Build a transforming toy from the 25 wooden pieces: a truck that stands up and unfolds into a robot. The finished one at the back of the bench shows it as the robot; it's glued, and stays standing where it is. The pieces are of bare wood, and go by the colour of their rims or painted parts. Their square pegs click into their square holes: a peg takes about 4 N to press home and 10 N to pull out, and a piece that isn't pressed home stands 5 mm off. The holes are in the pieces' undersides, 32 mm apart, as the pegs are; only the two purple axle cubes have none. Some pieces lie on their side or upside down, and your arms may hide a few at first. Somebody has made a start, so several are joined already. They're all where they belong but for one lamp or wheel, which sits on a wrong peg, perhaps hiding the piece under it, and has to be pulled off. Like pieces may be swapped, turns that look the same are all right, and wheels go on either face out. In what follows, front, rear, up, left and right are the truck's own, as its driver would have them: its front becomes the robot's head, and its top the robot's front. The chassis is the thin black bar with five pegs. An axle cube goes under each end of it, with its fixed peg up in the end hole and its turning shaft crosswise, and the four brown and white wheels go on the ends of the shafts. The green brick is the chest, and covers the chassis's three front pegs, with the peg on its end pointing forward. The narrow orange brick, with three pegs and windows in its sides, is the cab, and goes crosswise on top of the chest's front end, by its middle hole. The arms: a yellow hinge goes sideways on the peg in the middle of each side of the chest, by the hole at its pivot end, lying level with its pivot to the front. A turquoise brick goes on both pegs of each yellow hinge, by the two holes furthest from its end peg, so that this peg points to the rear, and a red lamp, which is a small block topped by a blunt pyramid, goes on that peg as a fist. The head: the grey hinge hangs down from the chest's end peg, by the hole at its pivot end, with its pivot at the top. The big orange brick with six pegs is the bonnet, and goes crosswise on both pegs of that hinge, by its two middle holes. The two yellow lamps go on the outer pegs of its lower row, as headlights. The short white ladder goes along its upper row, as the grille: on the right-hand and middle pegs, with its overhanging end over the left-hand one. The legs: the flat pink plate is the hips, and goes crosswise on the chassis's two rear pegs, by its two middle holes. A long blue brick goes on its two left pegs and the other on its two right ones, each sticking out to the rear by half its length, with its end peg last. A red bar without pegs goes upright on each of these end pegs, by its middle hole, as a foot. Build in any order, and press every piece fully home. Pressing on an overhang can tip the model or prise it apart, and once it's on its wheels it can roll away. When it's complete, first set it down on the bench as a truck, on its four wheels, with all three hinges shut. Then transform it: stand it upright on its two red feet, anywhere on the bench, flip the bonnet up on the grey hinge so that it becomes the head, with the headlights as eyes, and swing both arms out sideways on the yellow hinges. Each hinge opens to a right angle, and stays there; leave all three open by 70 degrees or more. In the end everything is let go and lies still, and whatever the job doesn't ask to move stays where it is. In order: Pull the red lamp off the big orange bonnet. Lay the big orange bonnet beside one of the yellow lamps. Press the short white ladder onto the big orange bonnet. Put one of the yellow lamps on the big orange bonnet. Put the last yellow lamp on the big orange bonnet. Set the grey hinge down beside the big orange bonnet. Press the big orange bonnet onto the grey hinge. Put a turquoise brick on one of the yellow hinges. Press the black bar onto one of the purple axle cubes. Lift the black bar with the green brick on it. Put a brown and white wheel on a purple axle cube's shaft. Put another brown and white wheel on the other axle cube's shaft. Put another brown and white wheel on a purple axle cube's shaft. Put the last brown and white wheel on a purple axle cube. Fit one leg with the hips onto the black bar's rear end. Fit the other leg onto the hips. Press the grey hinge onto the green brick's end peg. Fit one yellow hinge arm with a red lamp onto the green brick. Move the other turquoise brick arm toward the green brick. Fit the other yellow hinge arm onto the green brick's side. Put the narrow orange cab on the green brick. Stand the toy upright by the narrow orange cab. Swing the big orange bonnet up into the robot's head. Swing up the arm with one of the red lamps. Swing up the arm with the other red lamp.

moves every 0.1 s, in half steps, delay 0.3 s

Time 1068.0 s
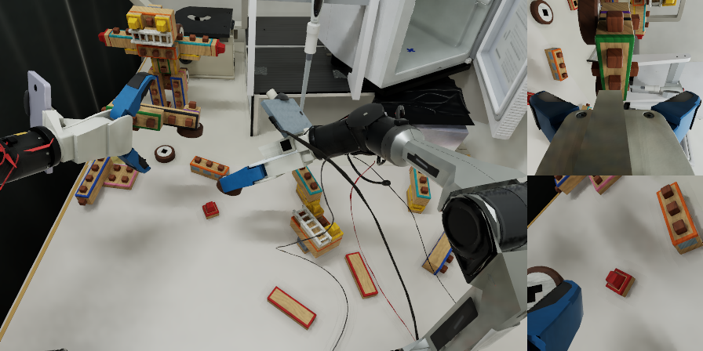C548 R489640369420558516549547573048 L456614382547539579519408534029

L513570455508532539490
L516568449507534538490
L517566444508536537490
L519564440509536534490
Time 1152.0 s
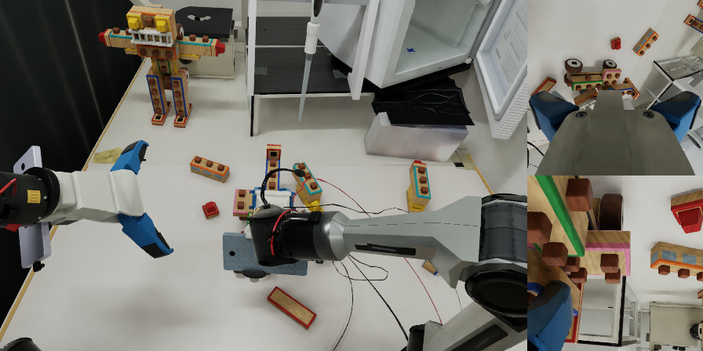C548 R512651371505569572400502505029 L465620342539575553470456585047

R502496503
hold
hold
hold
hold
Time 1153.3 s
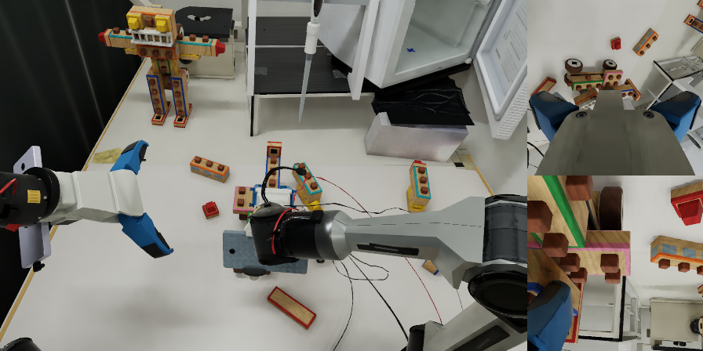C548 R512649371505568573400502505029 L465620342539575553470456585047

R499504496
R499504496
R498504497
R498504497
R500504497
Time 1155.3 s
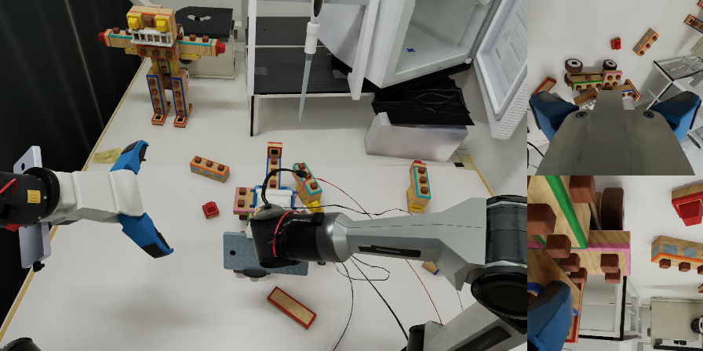C548 R512649371505568573400502505029 L465620342539575553470456585047

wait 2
R500506500
R500512500
R500518500
R500516500
R500514500
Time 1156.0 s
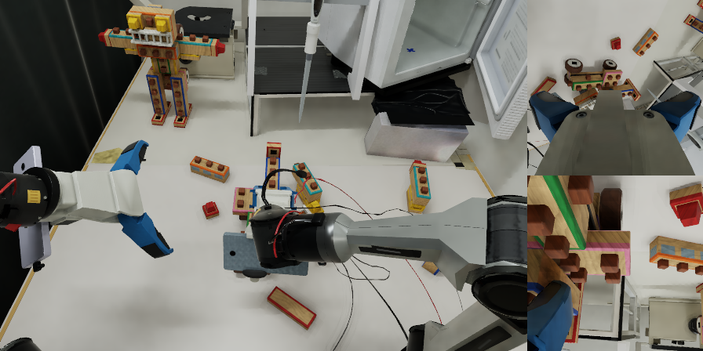C548 R512649371504568573400502504029 L465620342539575553470456585047

R500512500
R502510499
R502510499
R502510499
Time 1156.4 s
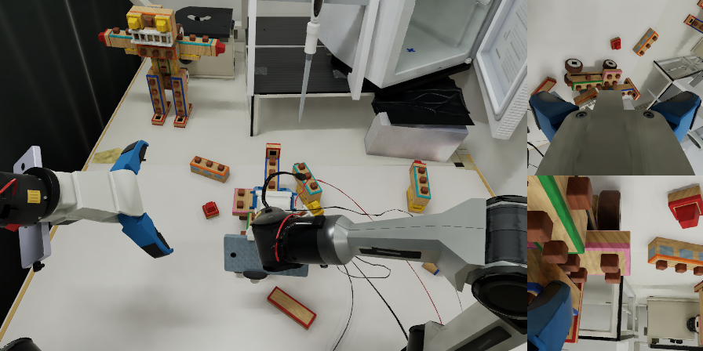C548 R511650371503567574400501504029 L465620342539575553470456585047

R502510499
R502510499
R502508499
R500508497
R500508497
R500508497
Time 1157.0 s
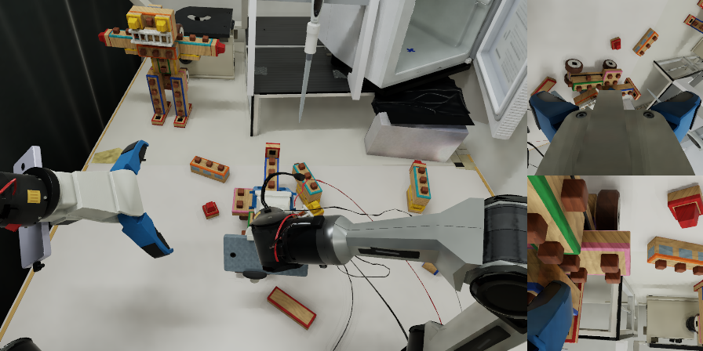C548 R511650371503567574400501503029 L465620342539575553470456585047

R503506498
R503506498
R502506499
R500506497
R500506497
R500506497
R503506498
R502504499
R502504499
R500504497
R500504497
R500504497
R502504499
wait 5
R500492497
R500482497
R500482500
R503484500
R504484502
R502484503
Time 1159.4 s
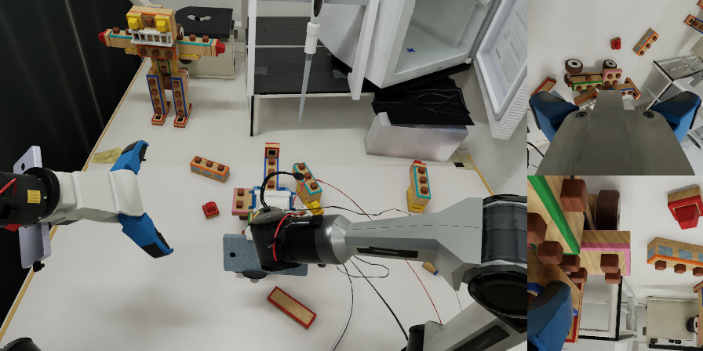C548 R511650371504567574400502503029 L465620342539575553470456585047

R502484503
R502484503
R502484503
R502486503
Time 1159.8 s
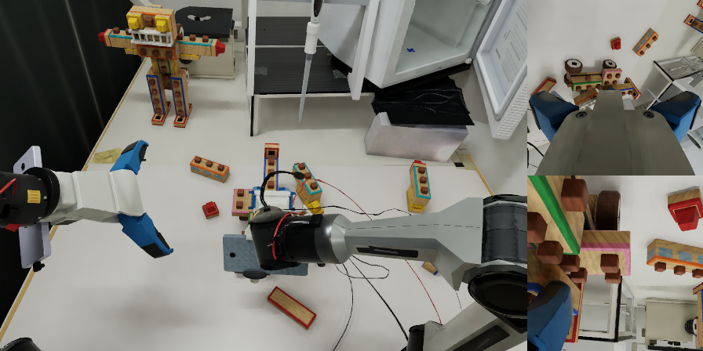C548 R511650371504568574400503503029 L465620342539575553470456585047

R502486503
R501488504
R501488504
R501488504
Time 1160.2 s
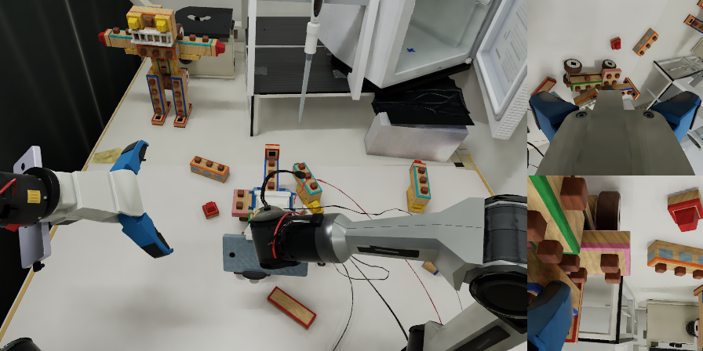C548 R511650370504568573400502503029 L465620342539575553470456585047

R501490504
R501490504
R498490504
R497492502
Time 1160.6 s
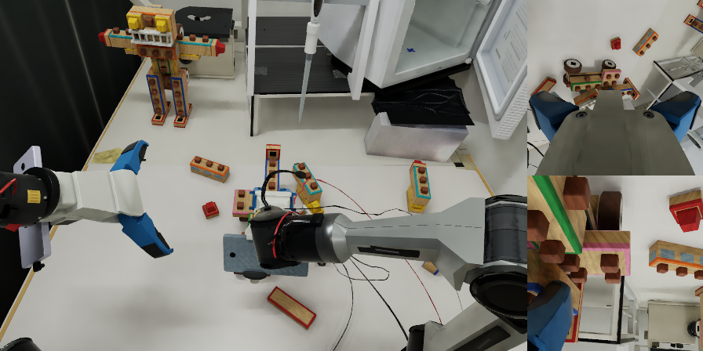C548 R512650370505568573400502504029 L465620342539575553470456585047

R497492502
R498494504
R497494502
R497496502
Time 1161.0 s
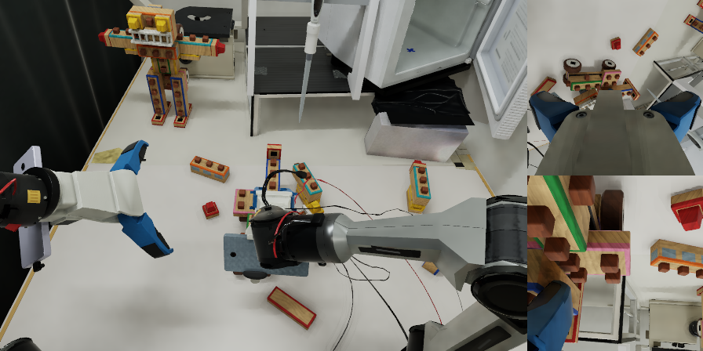C548 R512650370505568573400502504029 L465620342539575553470456585047

R497496502
R497496502
R497498502
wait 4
R499498496
R499498493503500500490
R501500494
R503500495
R508504497
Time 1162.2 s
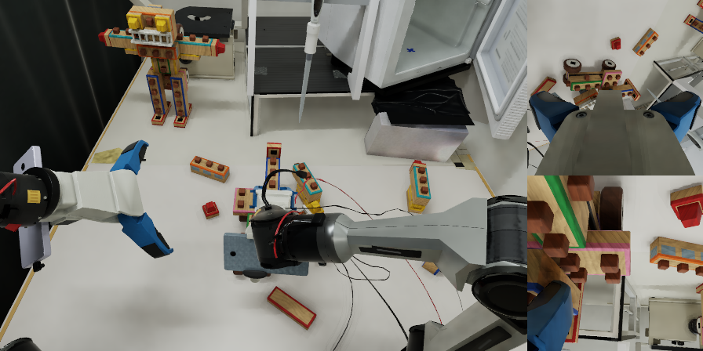C548 R511649370504568573400502504029 L465620342539575553470456585047

R509506495
R509506495
R509506495
R508506497
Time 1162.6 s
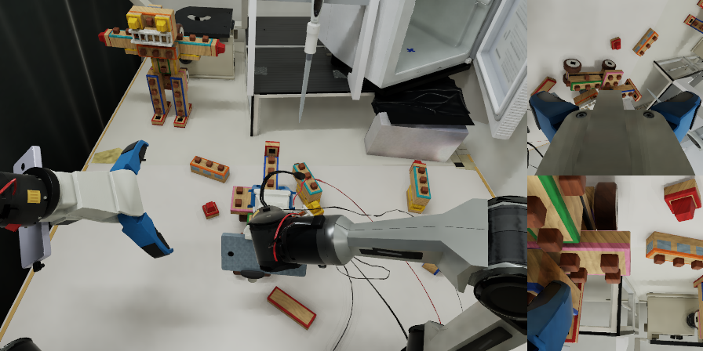C548 R511648370503567574400500504029 L465620342539575553470456585047

R504504499
hold
hold
hold
R500510500
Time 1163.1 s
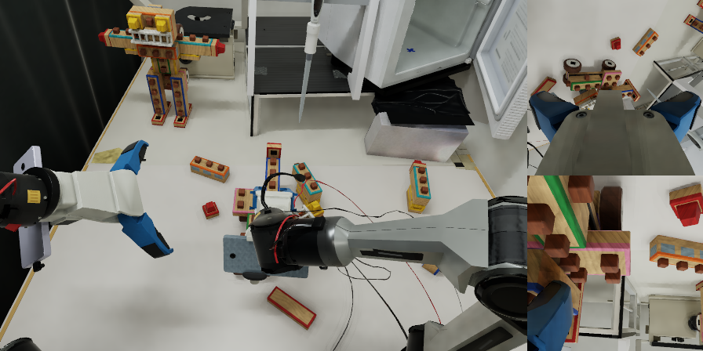C548 R512649370504567574400502504029 L465620342539575553470456585047

R502520499
R500520500
R496516501
R492512499
R490512500
R491512502
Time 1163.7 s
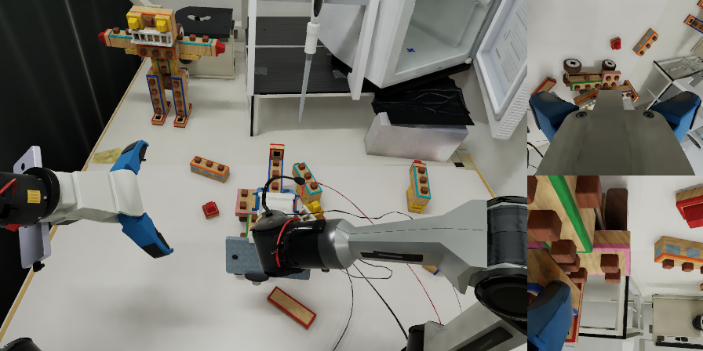C548 R513650370505566575400502505029 L465620342539575553470456585047

R492512503
R492510503
R494510505
R497510505
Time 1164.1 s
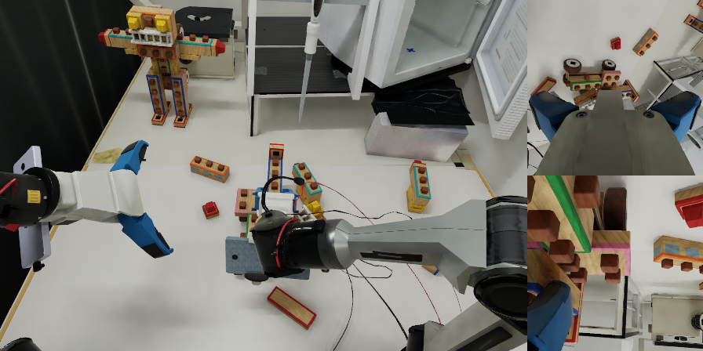C548 R513650370505566575400501505029 L465620342539575553470456585047

R494510502
R493510498
R495510497
R493510495
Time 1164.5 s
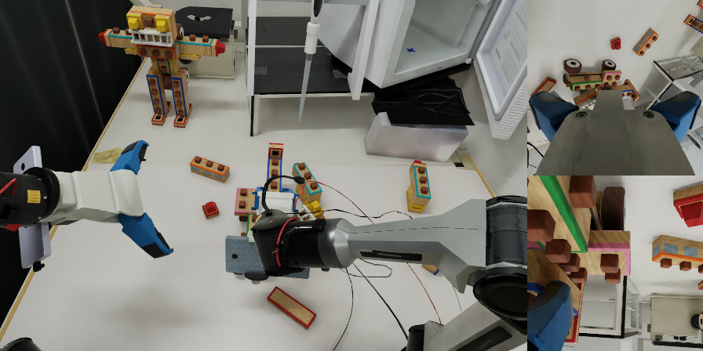C548 R513650370504566575400501505029 L465620342539575553470456585047

R492510493
R494510492
R495512491
R495512491
R498512491
R500512490
R502510493
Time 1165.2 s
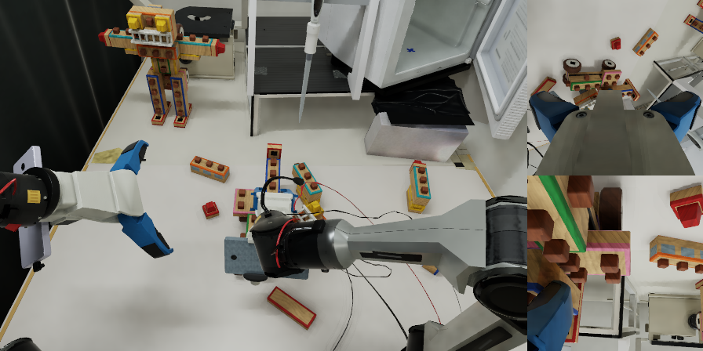C548 R512650370504566575400501504029 L465620342539575553470456585047

R503510498
R506510501
R506510501
R504510502
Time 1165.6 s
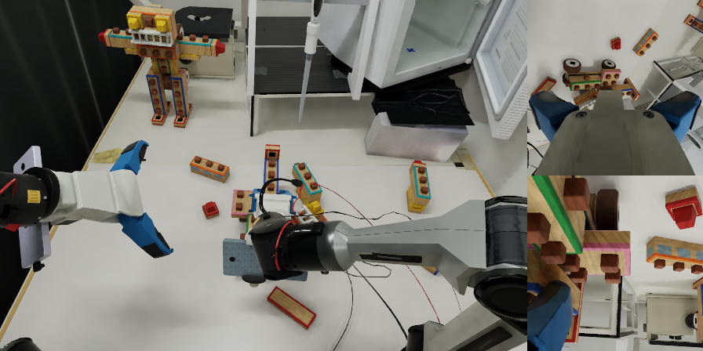C548 R511650369503566575400500504029 L465620342539575553470456585047

R504510502
R504510502
R504510502
R504510502
R501510502
R500510500
R500508500
R500508500
R499508498
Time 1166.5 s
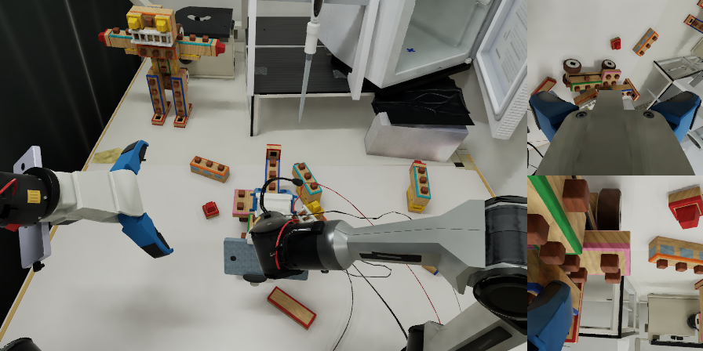C548 R512650370504566575400501504029 L465620342539575553470456585047

R499508498
R500506497
R499506496
R499506496
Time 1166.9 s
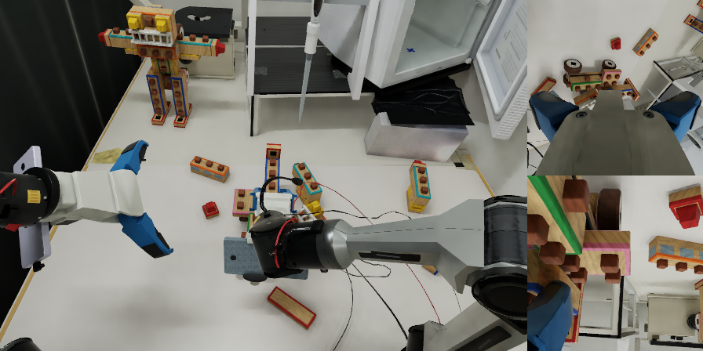C548 R512650370504566575400501504029 L465620342539575553470456585047

R499506496
R500506497
R500506497
R500504497
R500504497
R499504498
R500504497
R499504498
R500504497
R500504497
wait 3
R502492499
R502482499
R500484500
R500484500
R503486500
R501486502
R501486502
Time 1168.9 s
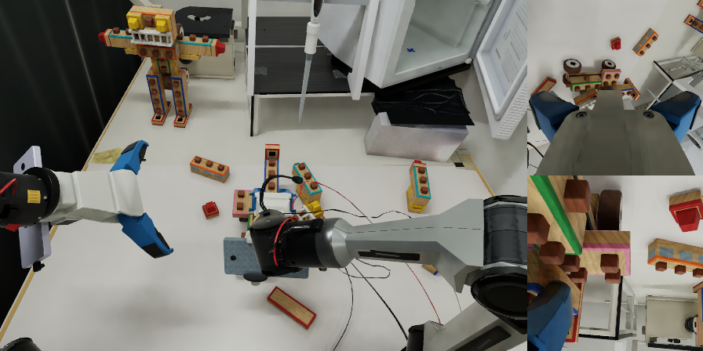C548 R511650370504567574400503503029 L465620342539575553470456585047

R501484502
R501486502
R502486503
R502486503
R501488504
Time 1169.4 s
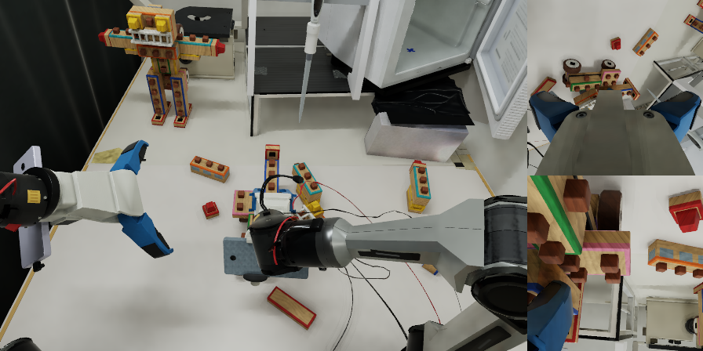C548 R511650370504567574400503503029 L465620342539575553470456585047

R501488504
R502488506
R501490504
R501490504
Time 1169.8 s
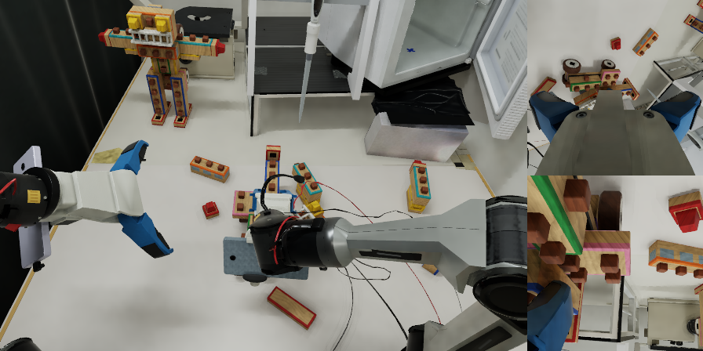C548 R512650369504568574400502504029 L465620342539575553470456585047

R501490504
R501492504
R498492504
R497494502
R497496502
R497496502
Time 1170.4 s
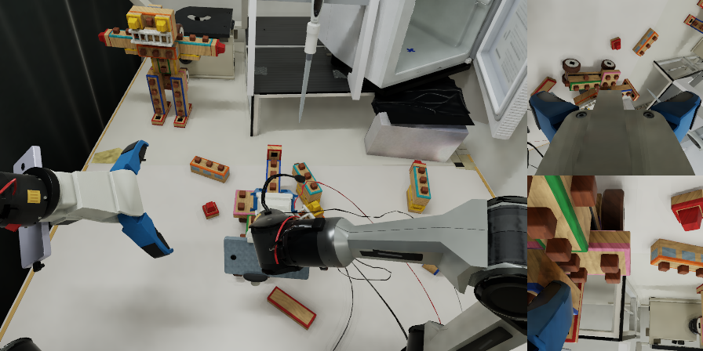C548 R512650369505567574400502504029 L465620342539575553470456585047

R497496502
R497496502
R497496502
hold
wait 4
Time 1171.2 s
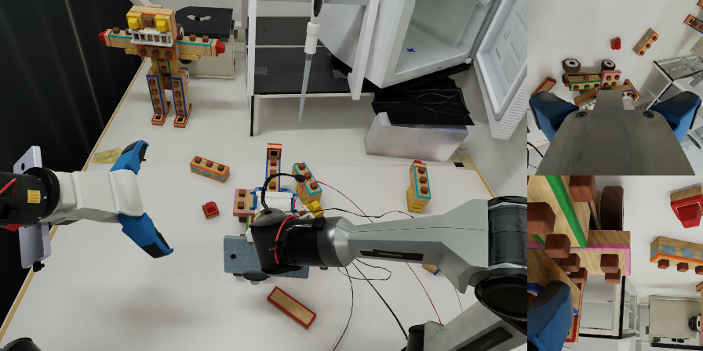C548 R512649370504567574400502504029 L465620342539575553470456585047

R499500496
R499500493
R501502494
R502502496
R505504496
R505502496
R505504496
R503504498
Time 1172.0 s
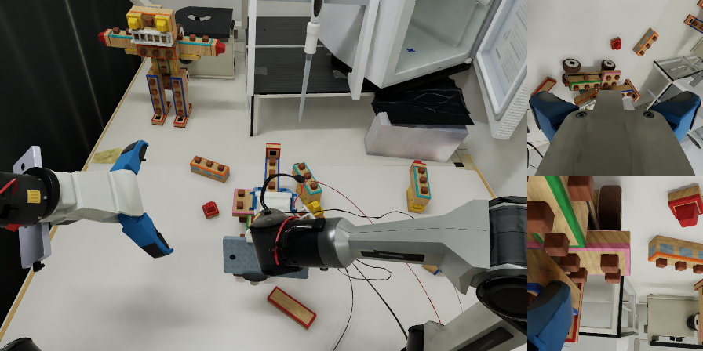C548 R511649369504567574400502504029 L465620342539575553470456585047

R503504498
R503504498
R503504498
R502504499
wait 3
R502502499499502498490
R499502498
hold
R497504500
R496502501
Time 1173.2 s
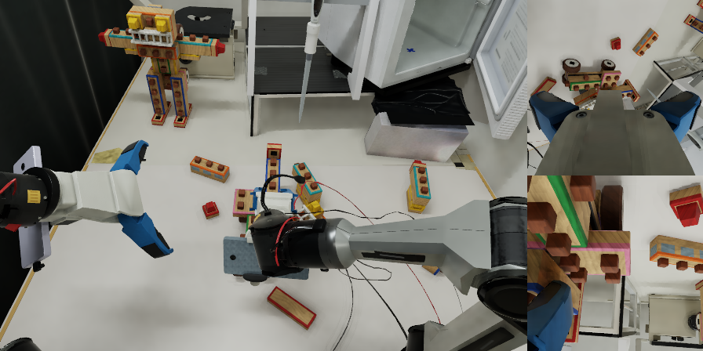C548 R512649369505567574400502504029 L465620342539575553470456585047

R496502501
hold
hold
hold
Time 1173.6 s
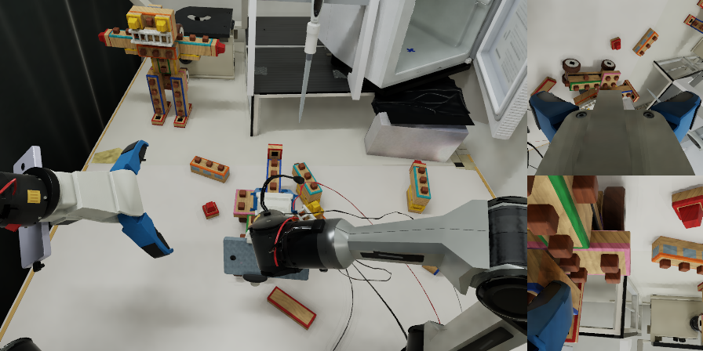C548 R512649369505567574400502505029 L465620342539575553470456585047

hold
R500510500
R500520500
R500518500
R500512500
R499510498
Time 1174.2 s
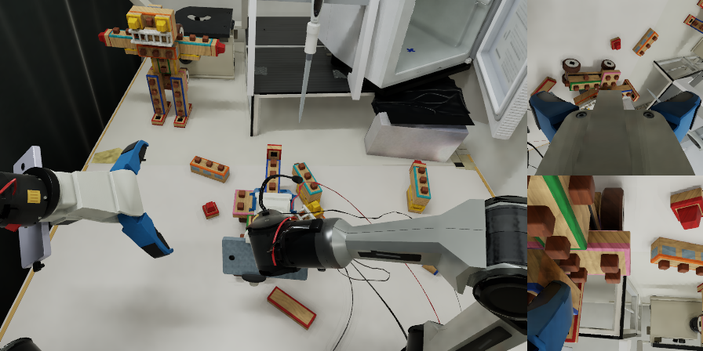C548 R512650369506567574400503505029 L465620342539575553470456585047

R499510498
R502508499
R503508498
R503508498
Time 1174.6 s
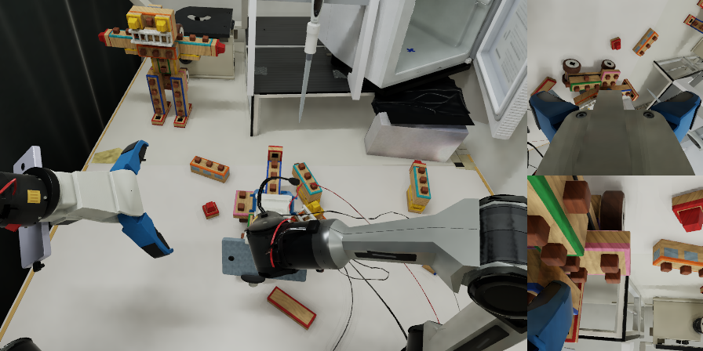C548 R512650369506567574400502506029 L465620342539575553470456585047

R504504499
R504502499
hold
R502500499
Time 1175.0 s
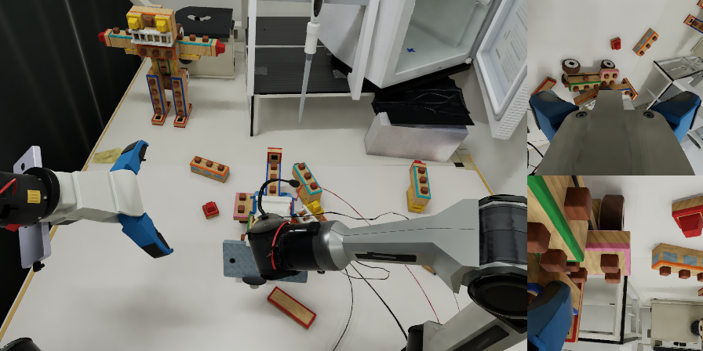C548 R512651369506567574400503505029 L465620342539575553470456585047

R499502498
R497500500
R494500499
R494502499
R492500499
R490500500
R490502500
R490502500
R493502501
R496502501
